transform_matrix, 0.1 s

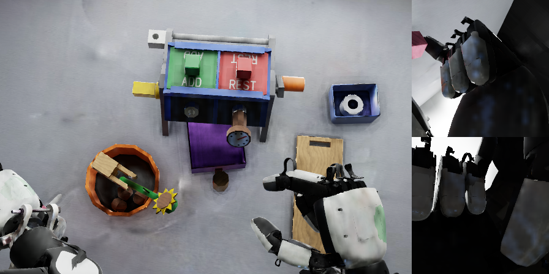R 351 -42 174, 17 98 -3, -94 16 -31, 35, tips 44 104 69, 46 44 74, 27 74 5, 40 74 -9, 51 73 -27. L 316 283 50, 47 -28 -84, 53 85 1, 16, tips 36 -93 67, 35 -50 69, 12 -75 5, 24 -76 -10, 38 -78 -26. Camera 229 24 890, 27 3 -96, 11 -99 0
right matrix: 0.296 -0.940 0.172 0.351 -0.078 0.155 0.985 -0.042 -0.952 -0.305 -0.027 0.174; gripper: 0.035; thumb: 0.044 0.104 0.069; index: 0.046 0.044 0.074; middle: 0.027 0.074 0.005; ring: 0.040 0.074 -0.009; little: 0.051 0.073 -0.027
left matrix: -0.709 0.526 0.471 0.316 0.442 0.851 -0.284 0.283 -0.550 0.007 -0.835 0.050; gripper: 0.016; thumb: 0.036 -0.093 0.067; index: 0.035 -0.050 0.069; middle: 0.012 -0.075 0.005; ring: 0.024 -0.076 -0.010; little: 0.038 -0.078 -0.026

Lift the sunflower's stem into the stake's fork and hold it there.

right matrix: 0.296 -0.939 0.173 0.351 -0.078 0.157 0.984 -0.042 -0.952 -0.305 -0.026 0.174; gripper: 0.041; thumb: 0.044 0.103 0.068
left matrix: -0.705 0.526 0.477 0.318 0.434 0.851 -0.296 0.282 -0.561 -0.002 -0.828 0.054; gripper: 0.000
